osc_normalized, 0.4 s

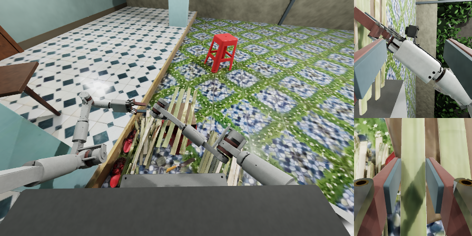R 669 52 401, 59 -14 -80, -24 -97 -1, 25. L 638 185 529, 2 -99 -13, -4 -13 99, 59. Base. Camera 117 0 1094, 61 -2 -79, -2 -100 2

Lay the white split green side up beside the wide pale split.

[0.001, 0.002, -0.051, -0.013, 0.014, -0.001, 0.79, 0.000, 0.000, 0.000, 0.000, 0.000, 0.000, -0.54, 0.000, 0.000, 0.000]
